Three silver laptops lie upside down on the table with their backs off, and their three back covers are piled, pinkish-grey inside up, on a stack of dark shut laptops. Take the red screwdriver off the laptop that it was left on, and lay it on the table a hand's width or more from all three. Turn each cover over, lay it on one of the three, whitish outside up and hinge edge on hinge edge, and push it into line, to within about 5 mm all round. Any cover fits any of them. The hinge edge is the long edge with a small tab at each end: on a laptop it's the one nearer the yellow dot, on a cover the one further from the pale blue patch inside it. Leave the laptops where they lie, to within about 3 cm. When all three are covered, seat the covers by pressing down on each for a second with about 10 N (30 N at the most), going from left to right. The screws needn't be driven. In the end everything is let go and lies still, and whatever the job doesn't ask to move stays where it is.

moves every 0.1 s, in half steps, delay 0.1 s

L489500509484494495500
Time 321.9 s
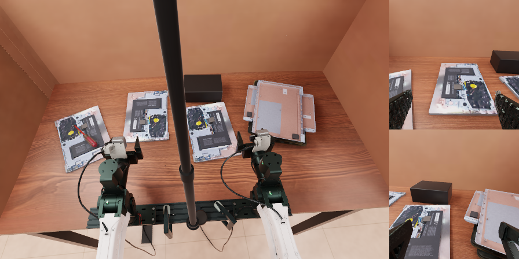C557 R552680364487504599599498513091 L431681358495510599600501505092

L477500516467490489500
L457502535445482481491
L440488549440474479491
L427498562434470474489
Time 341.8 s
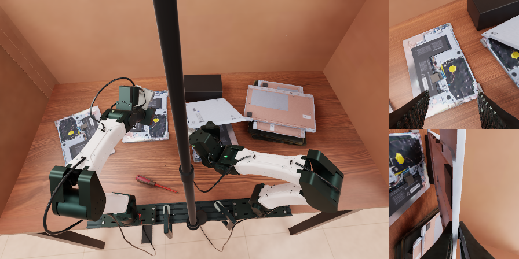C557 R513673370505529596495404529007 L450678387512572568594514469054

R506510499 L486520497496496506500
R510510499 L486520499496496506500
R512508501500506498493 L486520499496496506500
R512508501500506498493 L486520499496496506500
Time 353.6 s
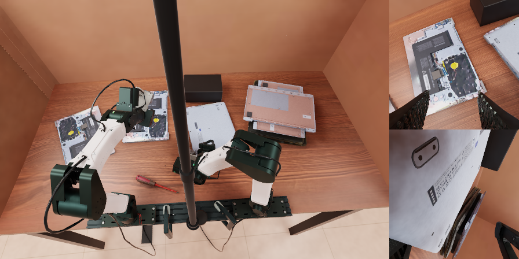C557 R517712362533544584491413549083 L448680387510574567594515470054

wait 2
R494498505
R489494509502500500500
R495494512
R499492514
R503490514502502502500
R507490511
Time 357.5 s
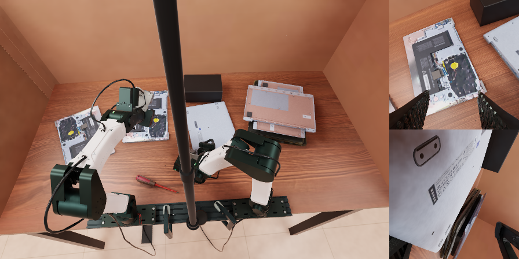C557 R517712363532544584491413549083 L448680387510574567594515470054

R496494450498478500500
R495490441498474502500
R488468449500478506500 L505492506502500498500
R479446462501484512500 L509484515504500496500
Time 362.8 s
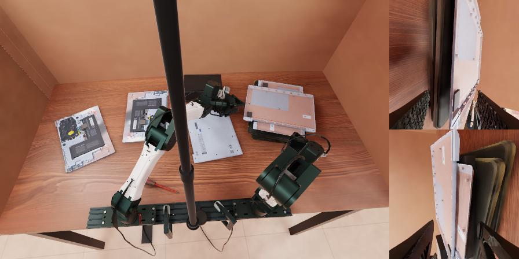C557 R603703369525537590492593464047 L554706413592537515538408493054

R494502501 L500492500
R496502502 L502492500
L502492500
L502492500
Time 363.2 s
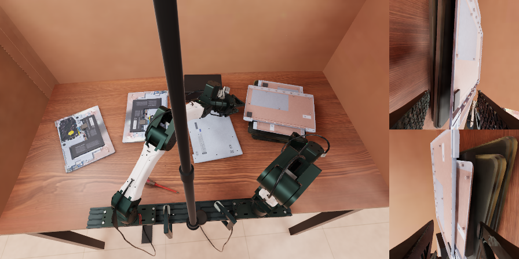C557 R603703369524537590492593464047 L554706413592537515538408493054

L500492500
L500492500
L516484497502504496500
L533476495502506494500
L538478499502504494500
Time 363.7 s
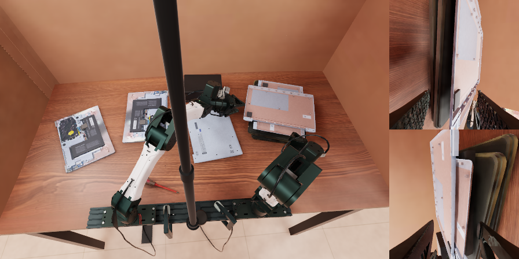C557 R602703369523537590492593464047 L556704414592535515537407492054

L544492498
L543512495
L540522499
L536522503
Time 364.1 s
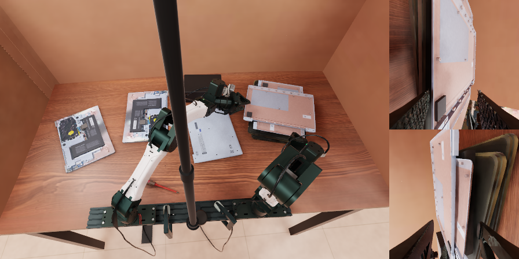C557 R602703369523537590492593464047 L561704413593534513536407491054

L536514505
L532510505
L528508504
L522486504504500494460
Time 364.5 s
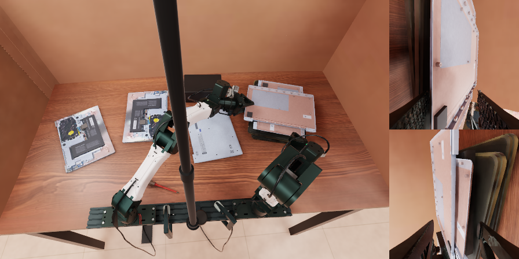C557 R602703369523537590492593464047 L566706414593535513536407491044

L518466505509502491460
L514444501511504487466
L512426499511504485485
L504418494509506485493
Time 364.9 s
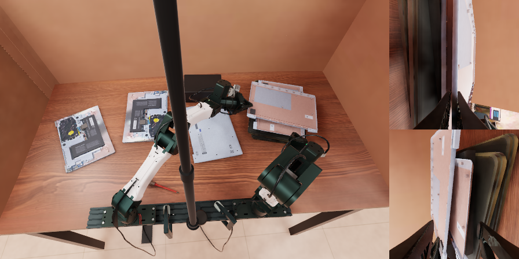C557 R602703369523537590492593464047 L566704414593533514534407489008

L499400492509506483493
L495398494507506483493
L495388494506506480493
L497362492510508479493
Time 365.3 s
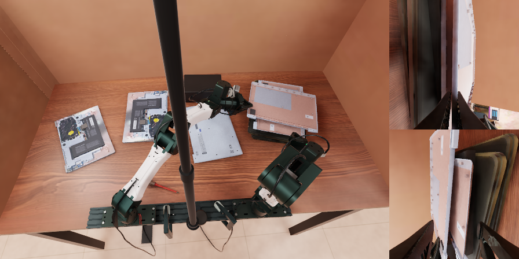C557 R602703369523537590492593464047 L566704414594531514533406490008

L495344490510506481493
L495310490516506477493
L495284490520506476493
L495302490518506479493
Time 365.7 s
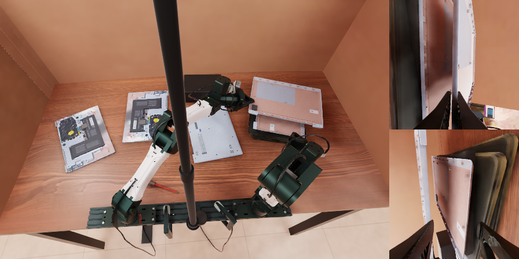C557 R602703369523537590492593464047 L567690413595526514528405488008

L495324490518506481493
L493354489515506483493
L493376491515506483493
L492484499500502498493
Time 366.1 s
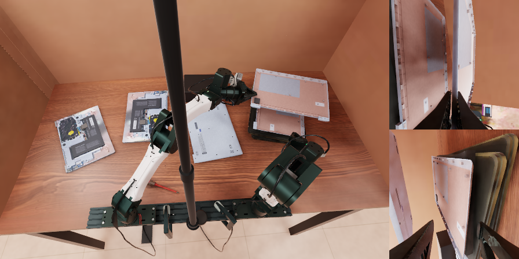C557 R602703369523537590492593464047 L567684413596525514527405487008

L489582509487496513493
L489578509487496513493
L491564509491496509493
L491534507
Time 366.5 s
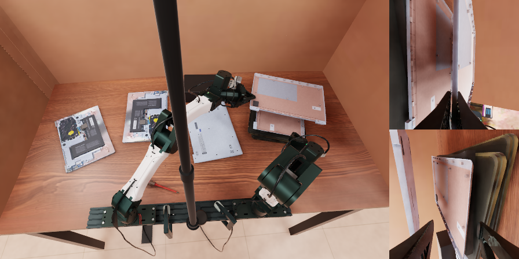C557 R602703369523537590492593464047 L566694413594532513533406494008

L493502507
L496488506
L496486506
L496486506
L496486506
L496486506
L496488506
L496488506
L498488504
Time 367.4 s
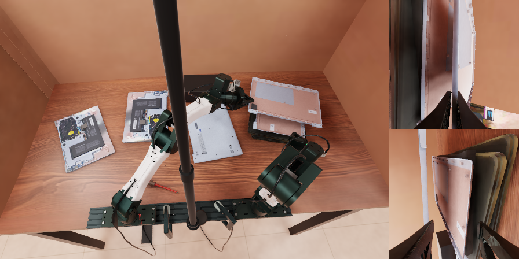C557 R602703369523537590492593464047 L565695414594532514534406494008

L498488502
L500488500
L500488502
L500490502
L500488500
L500488500
L500488502
L500490502
L500490502
L475420508521504490493
L449354516538508483493
L407332532551506484493
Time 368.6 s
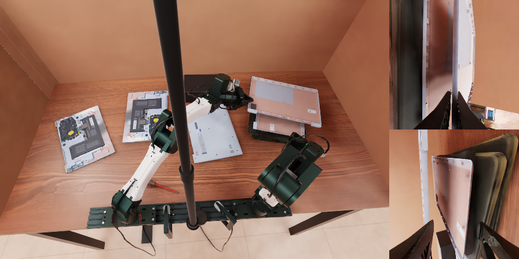C557 R602703369523537590492593464047 L563695415594532514533406491008

L378304544566504483493
L358306542575502486493
L355332532577502492493
L356364516574502500493
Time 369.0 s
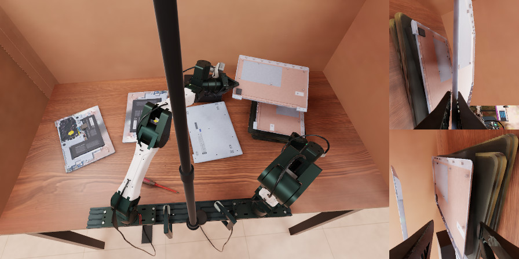C557 R602703369523537590492593464047 L541672426595520526529412463008

L359384504574500504493
L358390494576500508493
L354384490579498511493
L351382482583496513493
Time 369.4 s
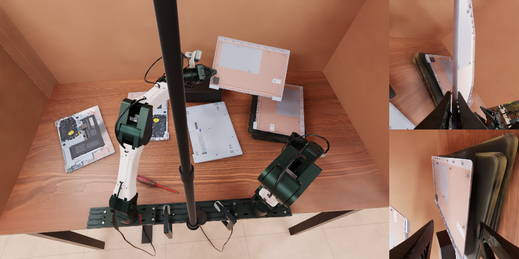C557 R602703369523537590492593464047 L515662430593514535534430438008

L350384476585494517493
L350398466583490521493
L351408462582488525493
L349422453582486531493
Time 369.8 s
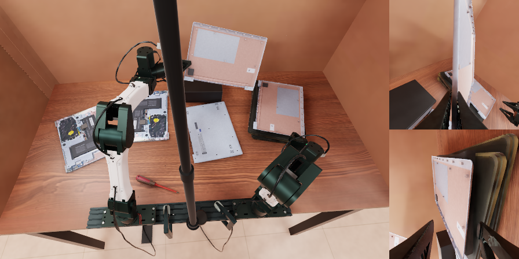C557 R602703369523537590492593464047 L488650430588507547546462419008

L350430449581484535493
L350442443581482539493
L352450440579480543493
L355464432574476548493
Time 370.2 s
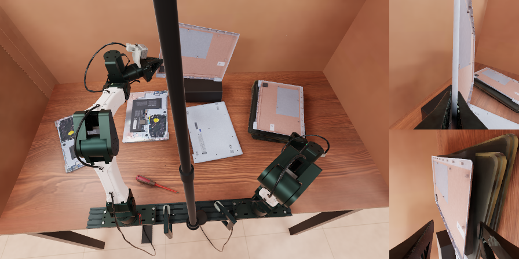C557 R602703369523537590492593464047 L460644424580502560560504420008

L357472428572474552493
L360484424570472556493
L362492422567470560493
L364508419559466563493
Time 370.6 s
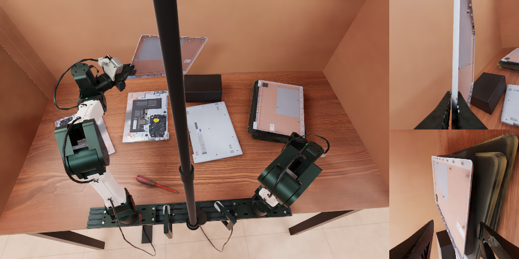C557 R602703369523537590492593464047 L433644414568499573566545440008

L368518417553464565493
L375526413549464566493
L379532412543462568493
L385544406535462567493
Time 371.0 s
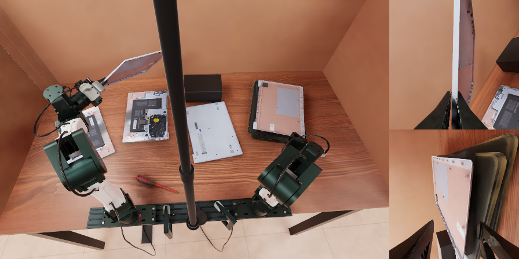C557 R602703369523537590492593464047 L405652399547499588555578472008

L389548405529460567493
L398554399523460566493
L402560398519460564493
L411568392511458561493
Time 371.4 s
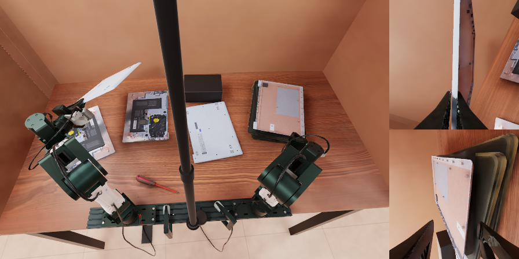C557 R602703369523537590492593464047 L387662384526501597535593490008

L415578391503456556493
L425588391496456550493
L429590392492456548493
L447580417493466540493
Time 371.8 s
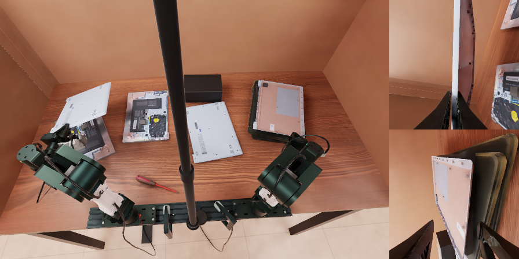C557 R602703369523537590492593464047 L372678363497505600510599495008

L461572441494474530493
L482554472495486518493
L493542487496492506493
L496524496
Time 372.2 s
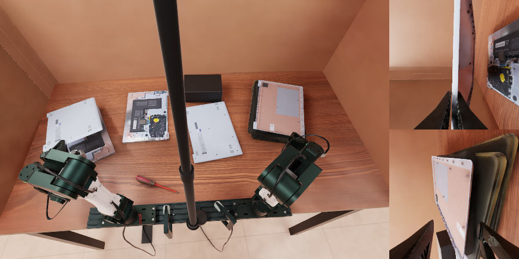C557 R602703369523537590492593464047 L369686357489506599500600494008

L496514498
L500518496499498494493
L502528496497498488493
L502526496497498488493
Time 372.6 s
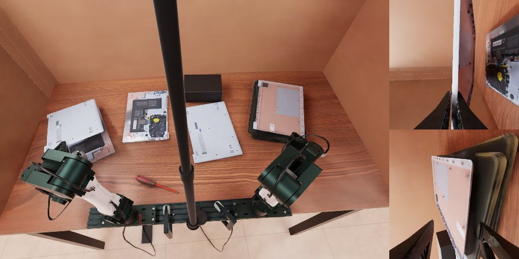C557 R602703369523537590492593464047 L369687357488507599501600493008

L502518496499498492493
L500510498499498494493
L500510498499498494493
L500508498499498494493
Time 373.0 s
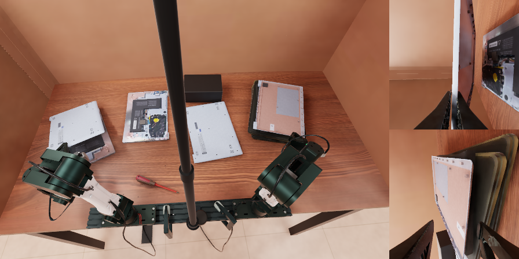C557 R602703369523537590492593464047 L369688357488508599502600493008

L500508498499498494493
L500508498499498494493
L500508498499498494493
L500508498499498494493
L500506498
L500504498
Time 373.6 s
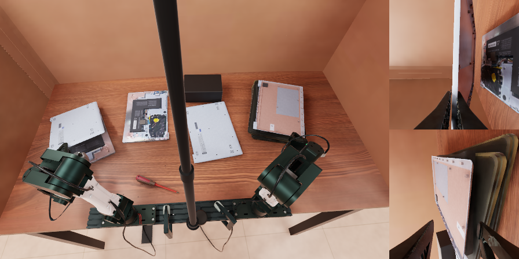C557 R602703369523537590492593464047 L369689357488508599504600492008

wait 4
L487502507
L477506512500502500493
L477508516500504498493
L478502518
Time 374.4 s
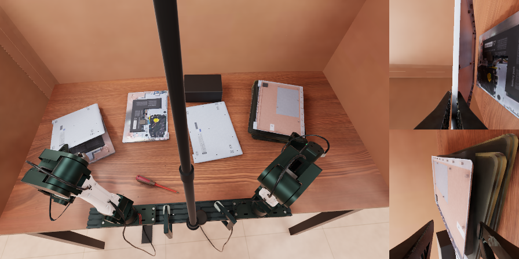C557 R602703369523537590492593464047 L368692357488510599508599491008

L487494517
L491492513502504504493
L498490506
L504490498502500504493
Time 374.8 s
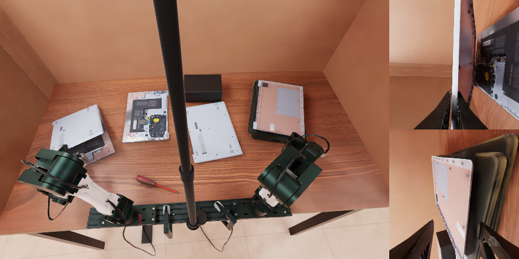C557 R602703369523537590492593464047 L367693358488510599509599491008

L506490500
L506492500
L506490502
L506490502
L504490502
L504490502
L504490502
L504490502
L504490502
L504490502
L504490502
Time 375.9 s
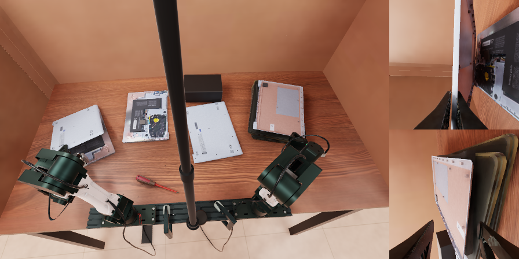C557 R602703369523537590492593464047 L367693357488510599509599491008

L502492502
L502492502
L502492502
L502492502
L502492502
L502492502
L502494502
L502496502
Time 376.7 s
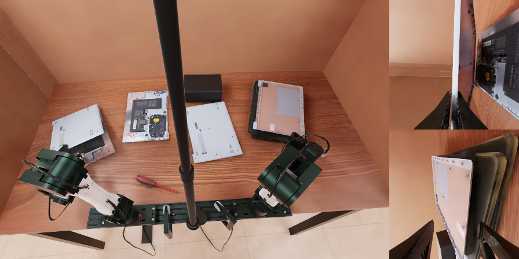C557 R602703369523537590492593464047 L367692357488510599508599491008

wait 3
L495488510502504504493
L489478515503504508493
L489482513503504506493
L491488511
L493496509
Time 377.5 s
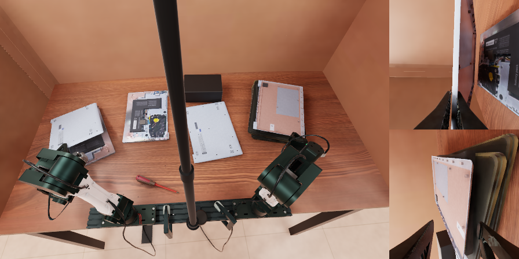C557 R602703369523537590492593464047 L367691358488508599505600492008

L493498507
L498506502498500496493
L500512496497498494493
L500512496499498494493
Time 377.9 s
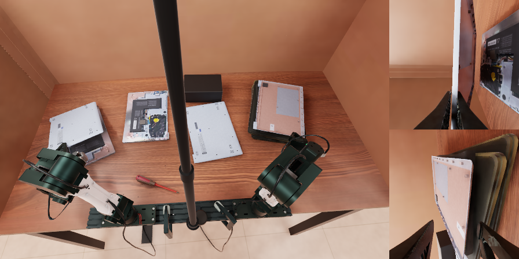C557 R602703369523537590492593464047 L367691358488509599506600492008

L500508496
L500506498
L500506500
L500506500
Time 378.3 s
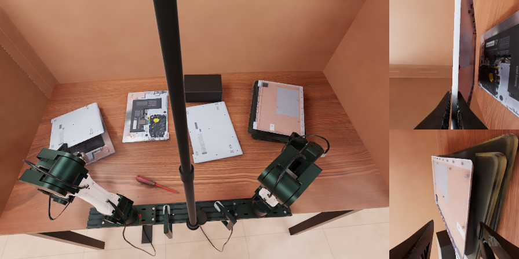C557 R602703369523537590492593464047 L368691358488508599506599492008

L500506500
L500506500
L500506500
L500504500
L498504500
L498504500
L498504500
L498504500
L498504502498500498514
L498504500498500498511
L498504500498500500508
hold
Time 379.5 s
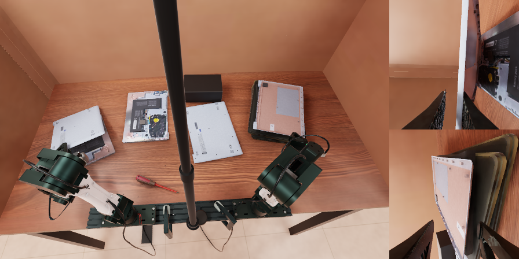C557 R602703369523537590492593464047 L368691358488509599507599492019

hold
hold
L496498504496500500500
L491490507492498501500
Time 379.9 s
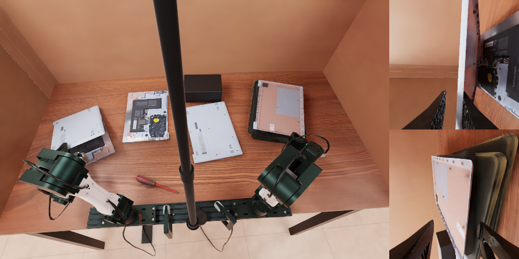C557 R602703369523537590492593464047 L368693358489511599510599490019

L498508500486492501519
L503526490482486501519
L505554486480482500531
L505574484478478498521
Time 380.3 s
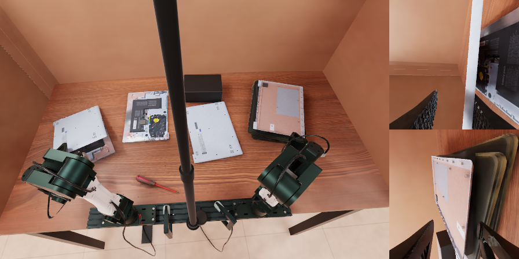C557 R602703369523537590492593464047 L369695356484519597513598483048

L501580486478476498531
L497578490478474498521
L495576492478476494516
L493570491480478494506
